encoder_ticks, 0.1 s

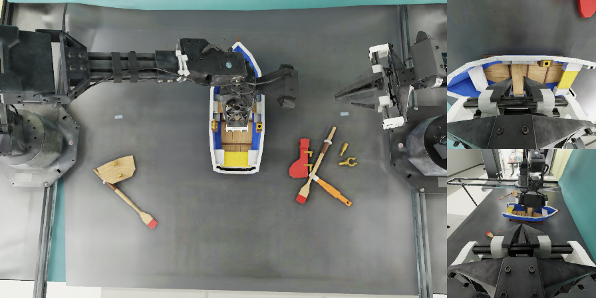R joints -59 -36 72 87 60 -123, 72 -212 175, -13 93 -34, 99 14 2, 3. L joints 11 32 -8 -2 65 11, 89 -11 48, -3 -3 -100, -100 0 3, 23. Camera -149 -8 816, 18 3 -98, 2 -100 -3
1379,1639,2871,3035,2734,654,3,2173,2410,1958,2029,2791,2179,23

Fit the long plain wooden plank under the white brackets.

1379,1639,2871,3035,2734,654,3,2173,2409,1958,2029,2791,2178,0
